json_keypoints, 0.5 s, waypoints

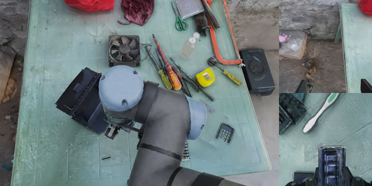R 345 1 77, 2 3 -100, -84 54 0, 43. L 371 476 421, 48 -2 -88, -1 -100 2, 87. Camera 218 -12 692, 33 -9 -94, -11 -99 5
{"right": {"points": [342.3, -3.4, 197.0, 371.5, -16.3, 77.1, 318.3, 17.7, 77.1]}, "left": {"points": [314.2, 478.9, 526.3, 370.8, 423.0, 421.7, 372.2, 530.0, 420.0]}}

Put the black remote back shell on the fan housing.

{"right": {"points": [364.5, 64.1, 175.2, 377.1, 62.5, 55.3, 357.8, 76.2, 55.4]}}
